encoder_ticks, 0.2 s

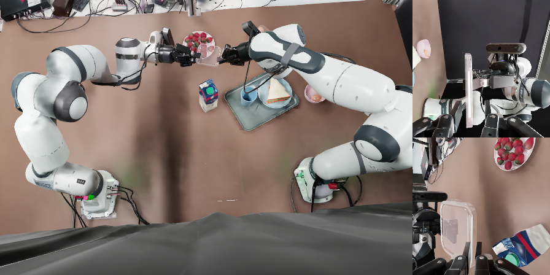R joints 15 -6 23 -131 69 149 -4, 455 -90 331, 18 73 -66, -16 -64 -75, 10. L joints -18 27 -11 -110 -99 97 47, 470 4 332, -25 -96 9, 3 9 100, 35. Camera -143 3 1304, 26 -1 -97, -6 -100 -1
2216,1977,2309,555,2838,3749,2008,10,1848,2353,1928,794,925,3155,2585,35

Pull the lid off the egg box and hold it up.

2216,1977,2309,555,2838,3749,2008,0,1843,2357,1925,799,919,3162,2585,32
